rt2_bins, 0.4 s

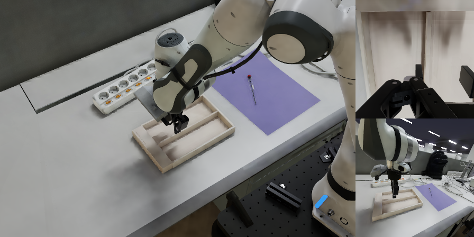R 483 224 62, 0 -1 -100, 100 0 0, 50. Camera -228 680 1115, 53 -35 -77, -56 -83 0

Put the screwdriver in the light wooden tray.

0 133 99 150 128 128 148 112
